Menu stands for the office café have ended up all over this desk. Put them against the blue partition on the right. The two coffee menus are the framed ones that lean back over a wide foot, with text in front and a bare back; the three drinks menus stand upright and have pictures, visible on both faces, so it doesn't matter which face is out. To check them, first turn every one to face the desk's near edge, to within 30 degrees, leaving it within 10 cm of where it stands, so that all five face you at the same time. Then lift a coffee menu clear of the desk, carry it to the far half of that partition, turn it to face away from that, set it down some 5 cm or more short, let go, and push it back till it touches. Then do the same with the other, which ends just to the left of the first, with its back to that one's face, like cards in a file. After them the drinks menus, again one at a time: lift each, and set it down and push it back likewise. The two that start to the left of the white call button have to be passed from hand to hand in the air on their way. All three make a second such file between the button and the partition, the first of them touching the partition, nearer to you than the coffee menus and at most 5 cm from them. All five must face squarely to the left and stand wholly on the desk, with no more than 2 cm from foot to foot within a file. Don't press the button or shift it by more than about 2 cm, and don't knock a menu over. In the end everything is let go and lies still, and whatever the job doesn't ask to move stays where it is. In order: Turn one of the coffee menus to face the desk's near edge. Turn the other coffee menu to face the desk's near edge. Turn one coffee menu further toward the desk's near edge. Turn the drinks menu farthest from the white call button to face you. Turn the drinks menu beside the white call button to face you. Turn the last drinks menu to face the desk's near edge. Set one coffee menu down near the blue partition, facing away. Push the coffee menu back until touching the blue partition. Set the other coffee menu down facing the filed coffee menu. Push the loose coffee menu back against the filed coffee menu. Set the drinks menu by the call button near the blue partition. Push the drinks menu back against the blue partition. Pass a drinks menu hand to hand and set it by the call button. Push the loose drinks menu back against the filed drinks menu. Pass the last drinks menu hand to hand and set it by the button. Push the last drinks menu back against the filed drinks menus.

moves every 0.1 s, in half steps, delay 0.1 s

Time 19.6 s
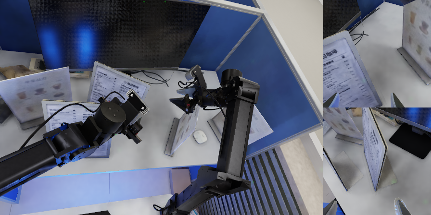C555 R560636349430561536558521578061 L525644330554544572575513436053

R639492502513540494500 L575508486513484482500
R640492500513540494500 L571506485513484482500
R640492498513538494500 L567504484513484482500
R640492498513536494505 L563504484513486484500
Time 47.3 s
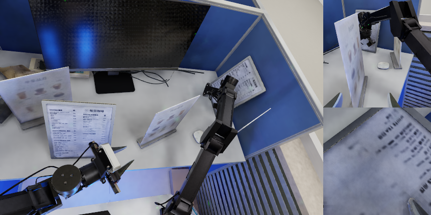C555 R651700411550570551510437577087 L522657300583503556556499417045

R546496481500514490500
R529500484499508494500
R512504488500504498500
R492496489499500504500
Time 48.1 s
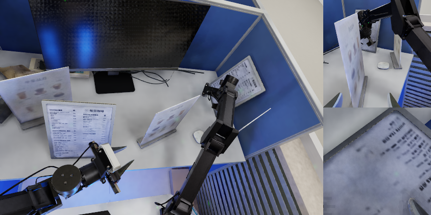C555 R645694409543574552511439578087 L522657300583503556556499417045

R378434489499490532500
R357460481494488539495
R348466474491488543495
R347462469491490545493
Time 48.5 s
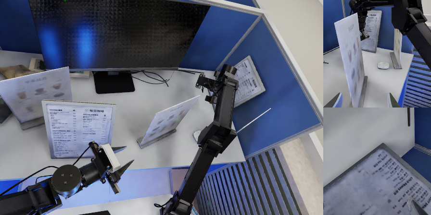C555 R620684408523582553517443581083 L522657300583503556556499417045

R350460464490492547500
R351464458490492547495
R349464454488490549500
R352460448486490548495
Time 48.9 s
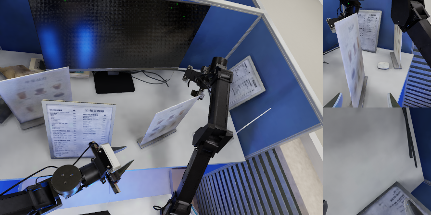C555 R593677402497587549526454585077 L522657300583503556556499417045

R353460444484490548500
R356456436484492546494
R357452434484492546500
R362450427481490545495
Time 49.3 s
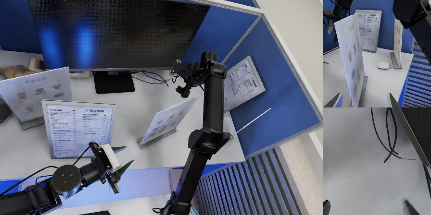C555 R568669392470586541532469590071 L522657300583503556556499417045

R364448424476490547500
R370446414475490545495
R373442411475490543500
R377440407473488542495
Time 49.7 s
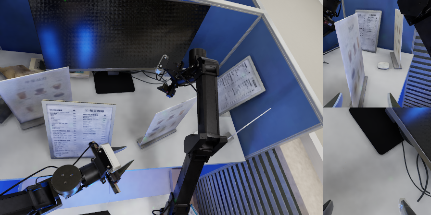C555 R543660379446580528531488594065 L522657300583503556556499417045

R377442405471486540500
R380446404469484540495
R380444402470482538500
R380448400470478536495
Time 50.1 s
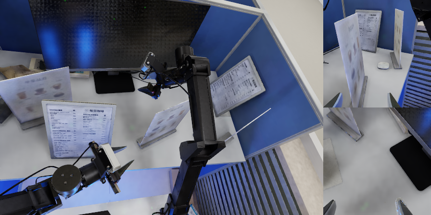C555 R521650364427568510521509597060 L522657300583503556556499417045

R380450400468474535500
R384456402470472534495
R387462407471470530500
R412474427478476523500
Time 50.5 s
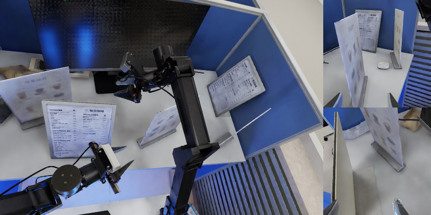C555 R499643347416553487501526597054 L522657300583503556556499417045

R436482447483482518500
R470492475489492508500
R488494488493496505500
R497496493493498503500
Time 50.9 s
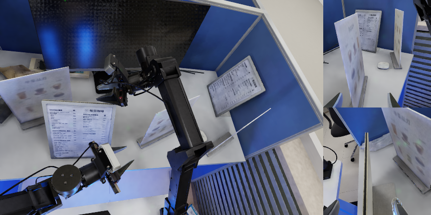C555 R491641341415547478493531595054 L522657300583503556556499417045

R499496494493498503500
R499496492493498503500
R499496492495498503500
R499496492
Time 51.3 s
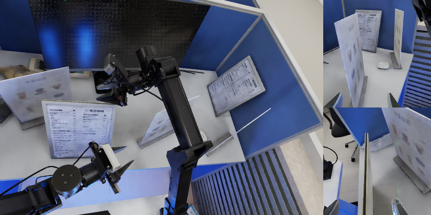C555 R490641341415547478492531595054 L522657300583503556556499417045

R499496492
R499494492
R499494492
R499492492
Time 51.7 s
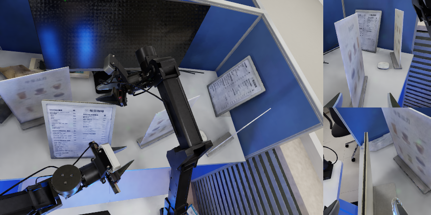C555 R490642341415547477492532595054 L522657300583503556556499417045

R499492492
R499492492
R499492492
R499492492
R499492492
R501494492
R501496494
R501496496
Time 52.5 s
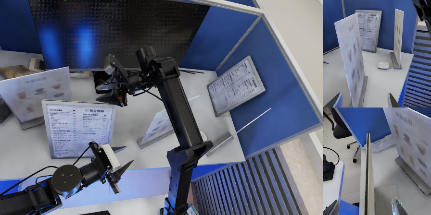C555 R490641340414545477491532594054 L522657300583503556556499417045

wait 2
R501512494
R502526490
R500546486
R499560482
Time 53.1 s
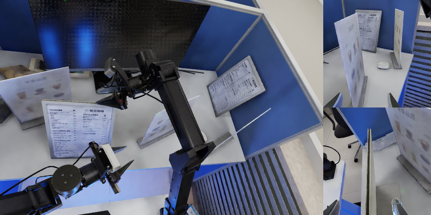C555 R491646338414545476492534594054 L522657300583503556556499417045

R499556484
R498544488
R499522494504500501460
R498506500502500500460
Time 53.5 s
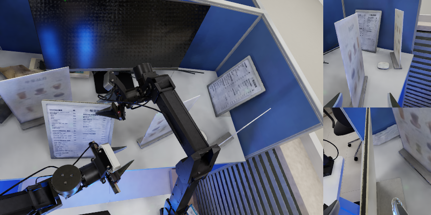C555 R491655335414545476491534594041 L522657300583503556556499417045

R500502502502500500460
R500502502500500498479
R500502502500500498495
hold
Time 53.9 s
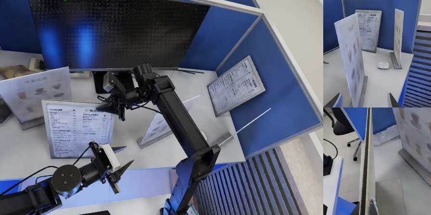C555 R491655335414545476490532594006 L522657300583503556556499417045

hold
R495482493494498509496
R492460485491494519496
R489422480490492523496
R488384474489488529496
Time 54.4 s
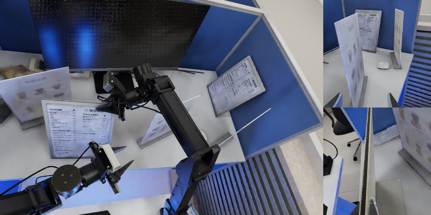C555 R491654335414545476491534594005 L522657300583503556556499417045

R490378474491488529496
R490394472490488527496
R492428472488490522496
R494452477489490520496
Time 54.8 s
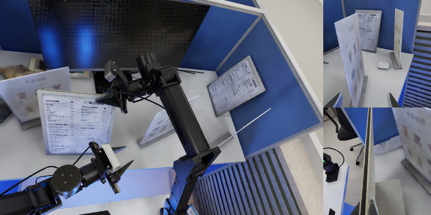C555 R491641335413542475489533594005 L522657300583503556556499417045

R491458478491490521496
R491458480493490521496
R491456480494490523496
R491456480494490523496
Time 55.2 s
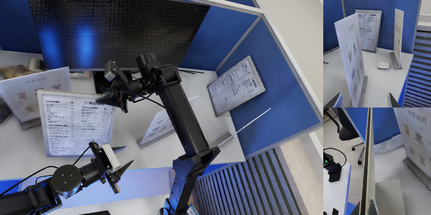C555 R491641334413543474489535593005 L522657300583503556556499417045

R491456480494490523496
R491456480494490523496
R507456495499504520496
R525456508503516517496
R549442524506536513496
R563436536507548509496
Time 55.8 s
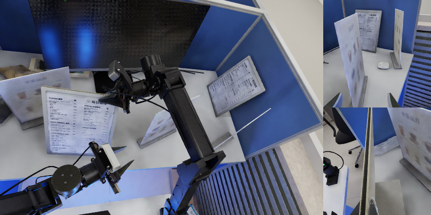C555 R496639337410542486501534594005 L522657300583503556556499417045

R566436541507556509496
R562440540507556509496
R560444540507558509496
R558444540509558509496
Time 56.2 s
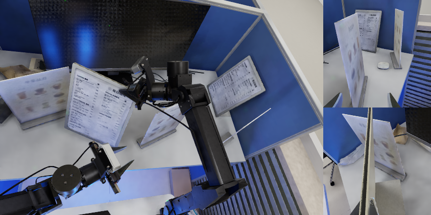C555 R510633344413544522538531587005 L522657300583503556556499417045

R558444542511558510496
R559444548515560510496
R561444550517562511496
R563442551517564509496
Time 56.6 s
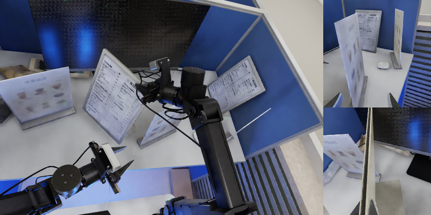C555 R522630350428545552568531567005 L522657300583503556556499417045

R565440551519564509496
R567440551521564509496
R569442552520566511496
R569442552522568512496
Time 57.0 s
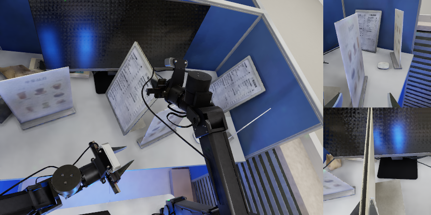C555 R534629357454547575589530536005 L522657300583503556556499417045

R573442550522568512496
R577442551525570510496
R585446552525572510496
R590450555525572508496
